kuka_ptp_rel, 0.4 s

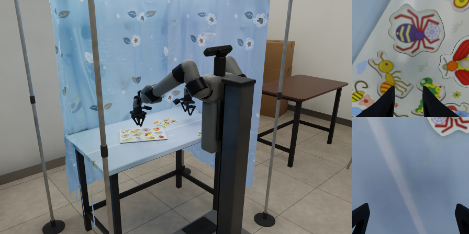R joints -40 42 -42 -89 -25 46 -78, 514 -269 81, 0 0 -100, 94 -33 0, 88. L joints -50 12 -47 -57 -24 33 -71, 579 111 61, 2 -9 -100, -99 -13 -1, 28. Camera -1060 1173 820, 72 -61 -34, -65 -76 0

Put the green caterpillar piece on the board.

R: GRIP(89.6)
L: PTP_REL {A1 15.15, A2 -12.98, A3 14.02, A4 -12.59, A5 10.34, A6 27.69, A7 29.80}
L: GRIP(29.1)
